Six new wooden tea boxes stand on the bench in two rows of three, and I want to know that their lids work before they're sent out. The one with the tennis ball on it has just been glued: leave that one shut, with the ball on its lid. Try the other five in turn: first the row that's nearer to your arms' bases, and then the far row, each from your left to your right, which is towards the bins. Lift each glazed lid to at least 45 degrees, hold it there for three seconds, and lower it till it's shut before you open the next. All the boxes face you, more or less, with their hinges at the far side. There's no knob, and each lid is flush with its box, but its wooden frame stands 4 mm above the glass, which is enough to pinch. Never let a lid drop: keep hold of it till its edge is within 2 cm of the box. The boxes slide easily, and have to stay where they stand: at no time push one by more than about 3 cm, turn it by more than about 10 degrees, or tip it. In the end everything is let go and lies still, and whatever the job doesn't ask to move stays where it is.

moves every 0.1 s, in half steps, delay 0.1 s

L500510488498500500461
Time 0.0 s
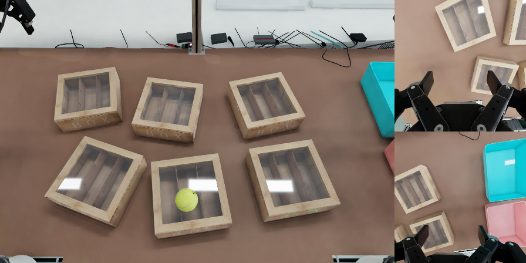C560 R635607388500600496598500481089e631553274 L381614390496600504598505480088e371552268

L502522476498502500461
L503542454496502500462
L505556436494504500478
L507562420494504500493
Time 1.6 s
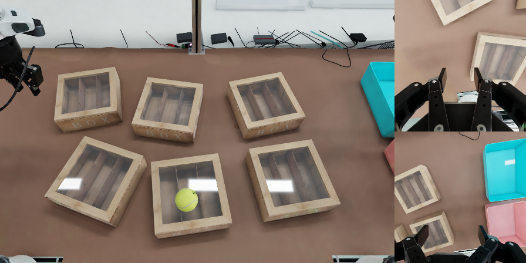C560 R635607388500600496598500481089e631553274 L382644361492599490597505476049e371550252

L513542430500504496500
L513544430500504496500
L511546428500504496500
L513554420498506496500
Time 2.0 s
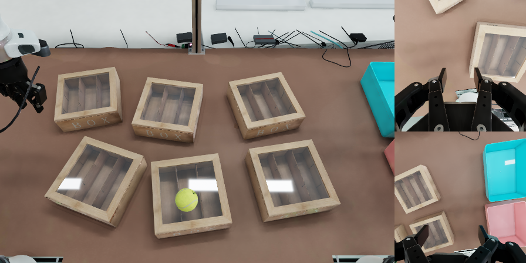C560 R635607388500600496598500481089e631553274 L383652353492599487596504474049e371550248

L511542434500504496500
L511546432500504496500
L511548432500504496500
L513556424500506496500
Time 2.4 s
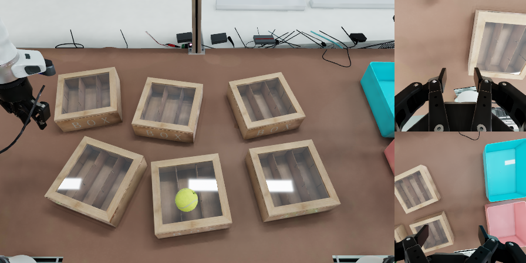C560 R635607388500600496598500481089e631553274 L383661344491598483596504473049e371550245

L513542436500504496500
L511546436500504496500
L511548436500504496500
L511558430500504496500
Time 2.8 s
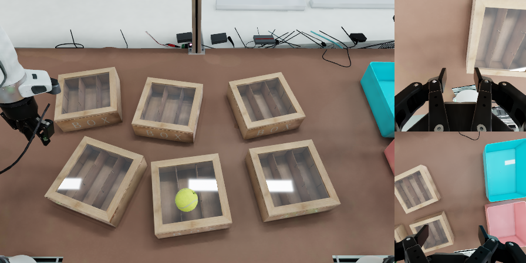C560 R635607388500600496598500481089e631553274 L384670336490598480596503471049e371550244

L511544442500504496500
L511548442500504496500
L511552442500504496500
L513562440500504496500
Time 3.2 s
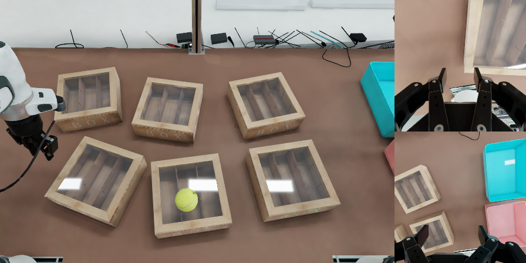C560 R635607388500600496598500481089e631553274 L384679329490597477595503469049e371550244

L511550448
L511550456500504496500
L511546466498502496500
L512546472
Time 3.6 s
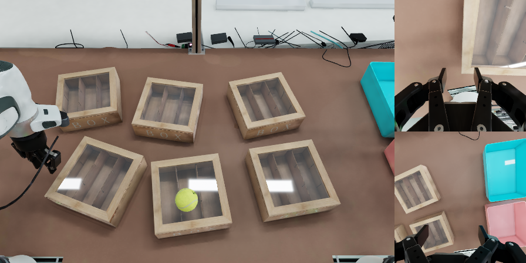C560 R635607388500600496598500481089e631553274 L384687322489597476595502468049e372550244

L514544476
L514542480498502496500
L514536482
L514526486
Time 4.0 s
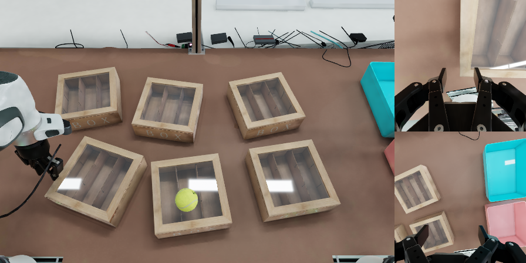C560 R635607388500600496598500481089e631553274 L384692320489596475594502467049e372550247

L512522490
L512520492498500496500
L512522492
L512524492
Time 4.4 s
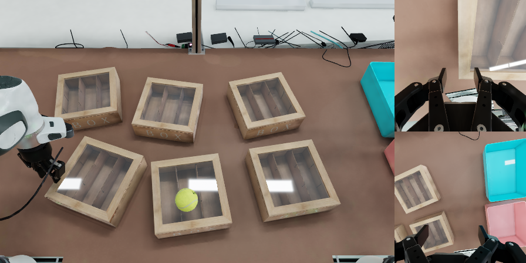C560 R635607388500600496598500481089e631553274 L385695319489596474594501466049e372550249

L512522494
L510518494
L510512494
L510508494
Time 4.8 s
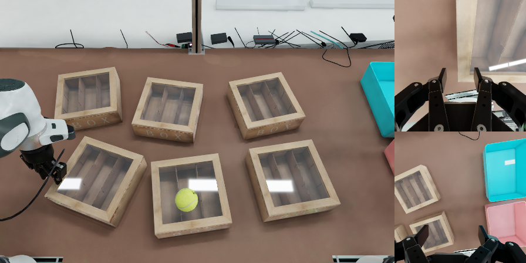C560 R635607388500600496598500481089e631553274 L385697319490596473594501466049e373550251

L510504496
L510504496
L508504494
L506504494
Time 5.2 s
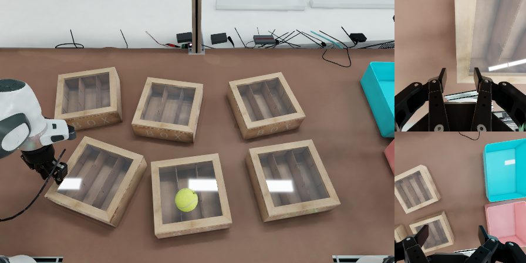C560 R635607388500600496598500481089e631553274 L386697319491596474594500467049e373550252

L504502496
hold
hold
hold
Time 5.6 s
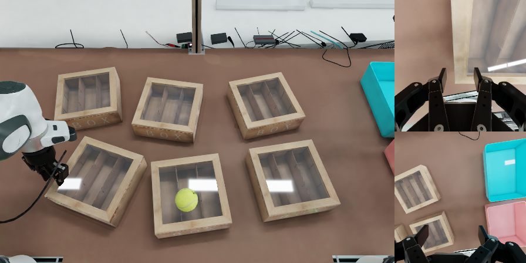C560 R635607388500600496598500481089e631553274 L386698318491596474594500467049e373550252

hold
L498504500
L498510500
L498516500
L498514500
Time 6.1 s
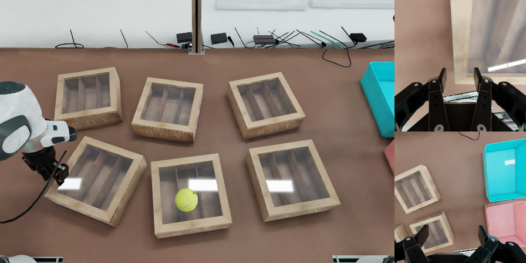C560 R635607388500600496598500481089e631553274 L386698318491596475594500467049e373550252

L498518500
L498520500
L498520500
L498522500
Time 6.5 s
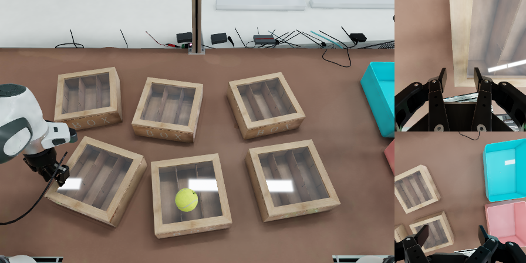C560 R635607388500600496598500481089e631553274 L386700318492596475594499467049e373550254

L498520502
L498520502
L496520502
L500500500500500500500
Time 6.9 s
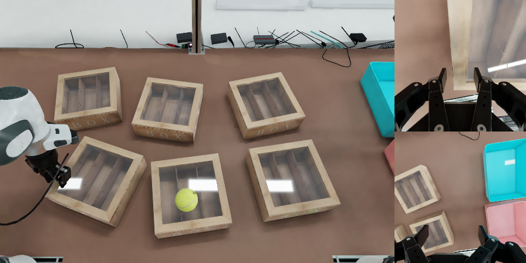C560 R635607388500600496598500481089e631553274 L387702318492596475594499466049e373550255

hold
L500498500
hold
L500498500500500500460
L500498500500500500460
L500498500500500500460
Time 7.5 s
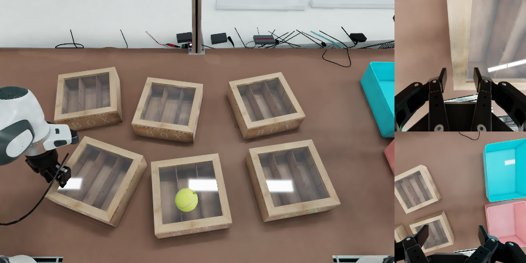C560 R635607388500600496598500481089e631553274 L387701318492596475594499466032e373550255

L494496496500500502468
L494498496498500502475
L494498496498500502475
L494498496498500502475
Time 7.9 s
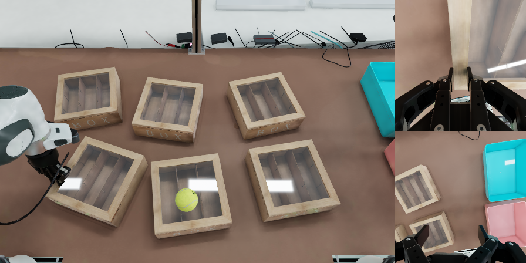C560 R635607388500600496598500481089e631553274 L387701318492597475594499466024e373550255

L494498496
L494498496
L494498496
L494498496
L494498496
L494498496
L494498496
L494498498
L496498500
L496498500
L496498500
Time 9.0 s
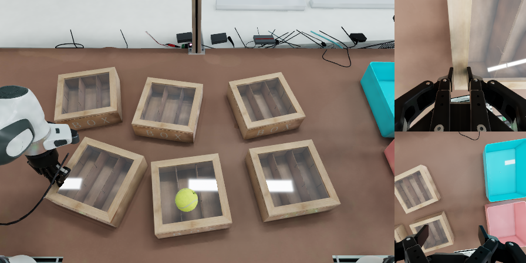C560 R635607388500600496598500481089e631553274 L387701318492596474594498466025e373550255

L496498502
L496498502
L496498502
L496498502
L496498502
L498498504
L498498504
L498498504
L498498504
L500498504
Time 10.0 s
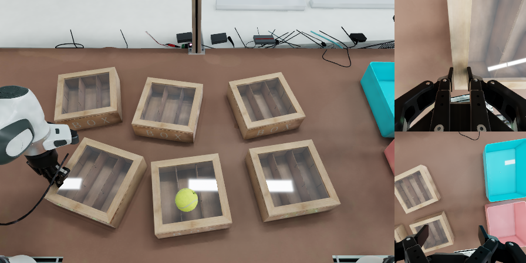C560 R635607388500600496598500481089e631553274 L387701317492596474594499466025e373550255

L500498504
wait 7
L500494506
L500492510498498502490
L502480516490498504490
L508468522482498506490
L512458528472500508490
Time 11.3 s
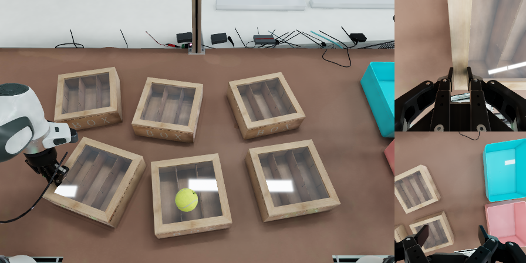C560 R635607388500600496598500481089e631553274 L386698318490595471594500467025e373550255

L515456534466500509490
L517460534462500511490
L519468534458500511490
L521474534456500511490
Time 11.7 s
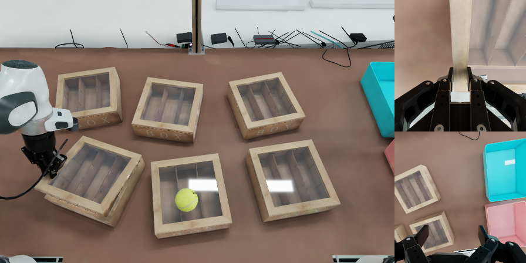C560 R635607388500600496598500481089e631553274 L386687321484589457594501467025e374551260

L523478534456500511490
L523480536456500511490
L525480536454500511490
L525482538454500511490
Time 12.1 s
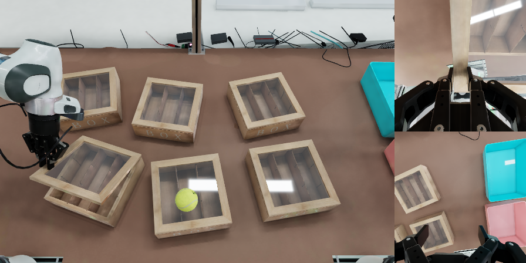C560 R635607388500600496598500481089e631553274 L387679324479578441595501468025e375554273

L527484540454502511490
L529486542454502511490
L531488545454502511490
L533490547454502511490
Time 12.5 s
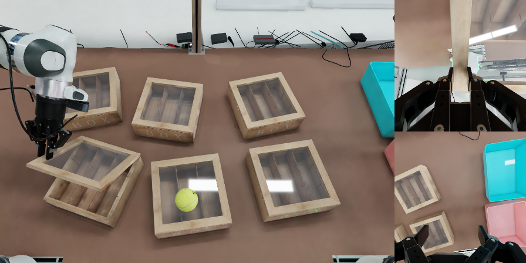C560 R635607388500600496598500481089e631553274 L388672329475564427595502469025e376560288

L535492549454504511490
L537498547456504509490
L535502545458504509490
L531510535466504505490
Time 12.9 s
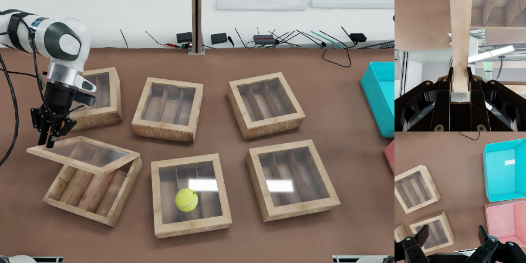C560 R635607388500600496598500481089e631553274 L390666335472548417595502469025e378569301

L530518526472504504490
L526524514480504502490
L524528506486504500490
L522522496490504498490
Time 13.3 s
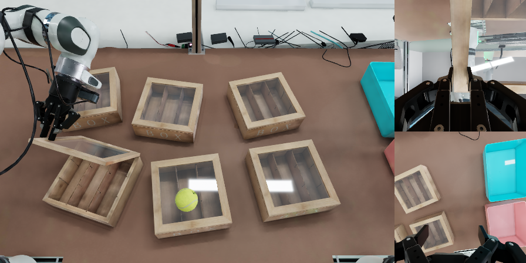C560 R635607388500600496598500481089e631553274 L391664339471540413595502469025e380576308

L518514486492504498490
L518514486492504498490
L518514486492504498490
L518514486492504498490
L518516486492504498490
L516516486492504498490
L516516486492504498490
L512516488492502498490
